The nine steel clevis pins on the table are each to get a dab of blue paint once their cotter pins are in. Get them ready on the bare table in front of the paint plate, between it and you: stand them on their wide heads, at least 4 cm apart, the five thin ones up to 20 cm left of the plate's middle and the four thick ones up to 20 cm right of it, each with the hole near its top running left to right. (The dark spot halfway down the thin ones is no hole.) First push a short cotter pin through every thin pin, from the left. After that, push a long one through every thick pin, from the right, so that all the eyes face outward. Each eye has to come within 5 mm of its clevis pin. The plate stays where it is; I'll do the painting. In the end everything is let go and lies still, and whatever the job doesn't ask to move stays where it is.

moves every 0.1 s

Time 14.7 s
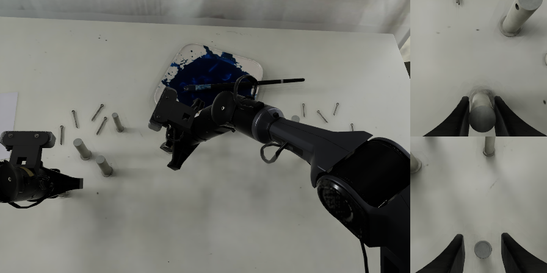C560 R482667342443580519531500595032 L426667317501592539600499498019

R538472482497506497500 L540466489505514499490
R541477480497508496500 L539473489505514499490
R541485479497508495500 L538478491505514499490
R529492484498506496500 L527484494504510499490
R529492485498507497500 L527486495503510500490
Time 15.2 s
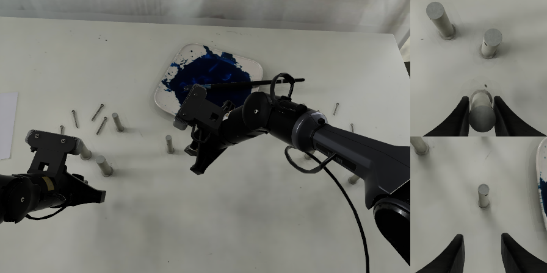C560 R496658335448583521540503591032 L441659312511590542598498479019

R533492483498508497500 L532485495502511500490
R540490481498510496500 L538483495503513499490
R530493486499508497500 L528484499503509499490
R531494487500509497500 L529486501502509499490
R535494485500510497500 L534486501501509499490
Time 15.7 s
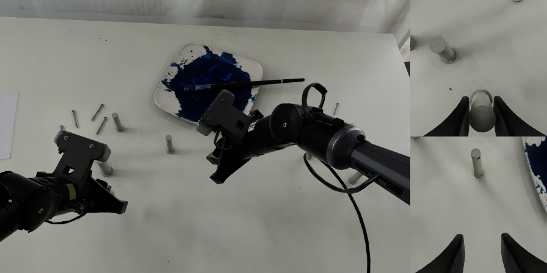C560 R509654328453585524552505585032 L455655309518590540593497464019

R541493484500512497500 L540486501501511500490
R531494490501509498500 L530489502500508500490
R532495492501511498500 L530492504500506501490
R536496491501512498500 L535494506499506501490
R542496489501515498500 L541494507498507501490
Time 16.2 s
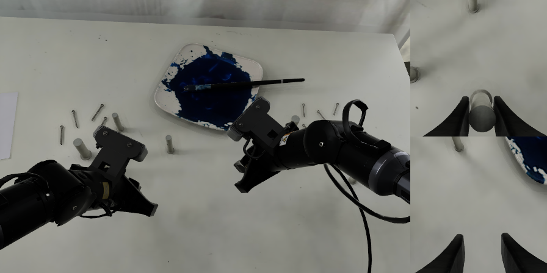C560 R523651322459586530565505576032 L469654309523591536588497453019

R531498493502511498500 L529494507499505501490
R529499495502511498500 L529496509500503502490
R532499496502513498500 L533499511499502502490
R537499496502515498500 L539500513499502502490
R527500498502511498500 L528497511
